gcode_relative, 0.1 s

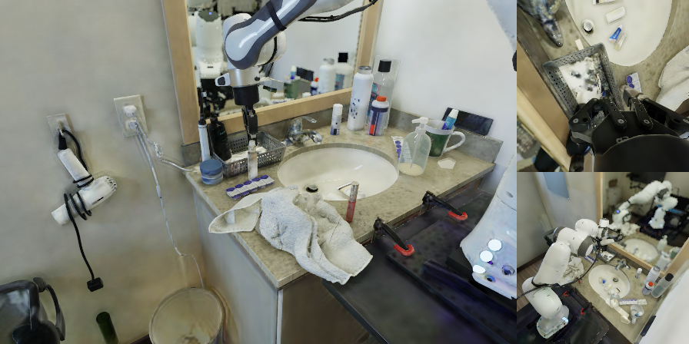R 640 173 103, -17 -2 -98, -92 37 16, 38. Camera -99 622 503, 72 -46 -51, -54 -84 -1

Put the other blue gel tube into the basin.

G91 G1 X0.6 Y0.6 Z0.1 A-0.1 B-0.1 C0.1 S37.4
